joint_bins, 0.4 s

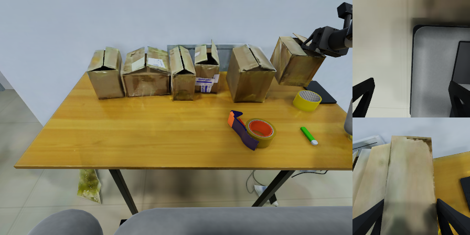R joints -40 25 24 -78 16 69 -26, 690 -439 226, 82 8 -56, -7 -97 -24, 59. L joints 51 25 5 -117 8 52 -1, 172 239 -340, 15 1 -99, 1 -100 0, 89. Torso joints 507. Base. Camera 63 58 481, 72 -1 -69, -1 -100 0

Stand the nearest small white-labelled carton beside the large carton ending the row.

128 128 128 128 128 128 128 153 128 128 128 128 128 128 128 253 128 144 127 128
